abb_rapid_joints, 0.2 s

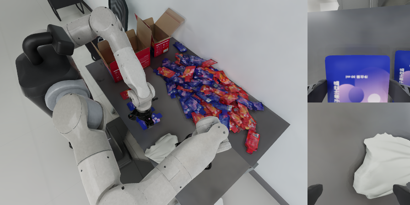R joints -150 -9 151 -102 -173 -25 -88, 297 -429 152, 2 19 -98, -93 37 5, 81. L joints 160 112 -146 -89 -25 2 -50, 235 -186 63, -1 -4 -100, 7 100 -4, 64. Camera 48 -517 837, 32 45 -83, 81 -59 0
T_ROB_R: MoveAbsJ [-150.3,-9.0,150.5,-102.0,-172.8,-25.1,-88.3], vmax, fine, tool0;
T_ROB_R: g_MoveTo 81.4;
T_ROB_L: MoveAbsJ [160.2,111.5,-146.4,-88.6,-25.4,1.8,-49.9], vmax, fine, tool0;
T_ROB_L: g_MoveTo 63.8;

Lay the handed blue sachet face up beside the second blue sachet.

T_ROB_R: MoveAbsJ [-151.2,-9.0,150.2,-102.2,-175.1,-27.9,-87.6], vmax, fine, tool0;
T_ROB_R: g_MoveTo 82.0;
T_ROB_L: MoveAbsJ [163.6,115.4,-143.7,-83.4,-24.8,0.7,-51.0], vmax, fine, tool0;
T_ROB_L: g_MoveTo 53.4;
